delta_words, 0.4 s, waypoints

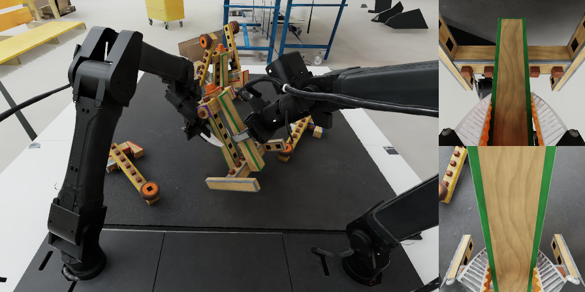R 61 365 485, -59 71 38, 54 0 84, 31. L 8 408 518, 73 50 -46, 53 0 85, 31. Camera 557, 0 64 77, 100 -1 0

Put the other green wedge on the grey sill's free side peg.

R left 9 down 3 near 2 ccw 2 tipleft 1 close 12 L right 6 up 31 near 7 tipnear 3 ccw 1 tipright 4 close 12
